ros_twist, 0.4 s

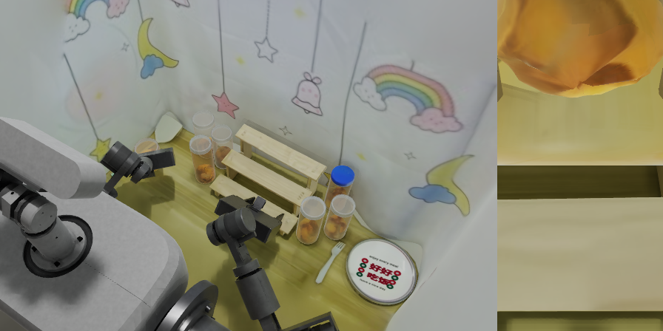R 484 -59 58, 71 -3 -70, -4 -100 0, 94. L 448 353 86, 50 50 -70, -71 71 0, 74. Camera -69 -349 1176, 49 31 -82, 52 -85 -1

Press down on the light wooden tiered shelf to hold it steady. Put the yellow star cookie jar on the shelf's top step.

right_twist: {linear: {x: 0.000, y: 0.000, z: 0.000}, angular: {x: 0.00, y: 0.00, z: 0.00}}
right_gripper: {position: 0.094}
left_twist: {linear: {x: 0.010, y: -0.040, z: 0.211}, angular: {x: 0.00, y: 0.00, z: 0.00}}
left_gripper: {position: 0.063}
